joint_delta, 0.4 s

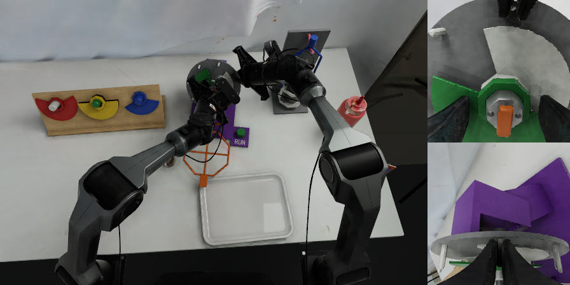R joints 17 121 -102 35 43 39, 521 -81 185, 48 52 -70, -48 -51 -71, 5. L joints -42 124 -88 76 28 -46, 496 -8 149, 85 -13 -52, -48 -59 -65, 57. Camera -5 -8 871, 42 0 -91, -2 -100 -1

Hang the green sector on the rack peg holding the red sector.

R496501501502498502495 L504502498501495498473
